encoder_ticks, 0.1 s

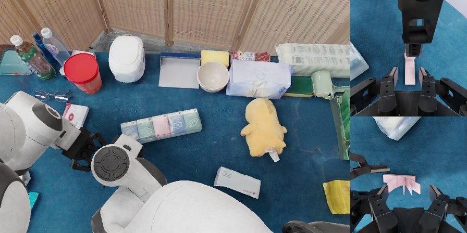R joints 35 23 15 -133 -10 166 35, 348 199 63, 8 19 -98, -37 -91 -20, 70. L joints -3 24 18 -136 -44 119 120, 380 257 34, -26 -60 -75, -92 40 0, 38. Camera 241 8 873, 36 3 -93, 11 -99 1
2442,2315,2220,537,1935,3942,2445,70,2017,2318,2258,502,1543,3403,3416,38

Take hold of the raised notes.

2447,2341,2216,560,1934,3945,2454,70,2014,2324,2254,495,1539,3426,3426,38
